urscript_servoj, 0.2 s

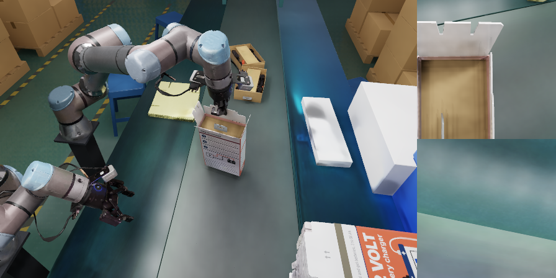R joints 82 -94 147 -185 -73 -17, 478 -155 162, 68 21 -71, -29 96 0, 88. L joints 61 -49 31 -67 -71 -14, 742 139 358, 10 33 -94, 25 90 34, 3. Camera 789 -594 961, -10 70 -71, 99 14 0
servoj([1.4331, -1.6327, 2.5592, -3.2267, -1.2687, -0.3027]) # right
rq_move(0) # right
servoj([1.0580, -0.8616, 0.5486, -1.1666, -1.2316, -0.2463]) # left
rq_move(247) # left

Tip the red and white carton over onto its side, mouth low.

rq_move(1) # right
servoj([1.0350, -0.8429, 0.5415, -1.2072, -1.1498, -0.1488]) # left
rq_move(255) # left
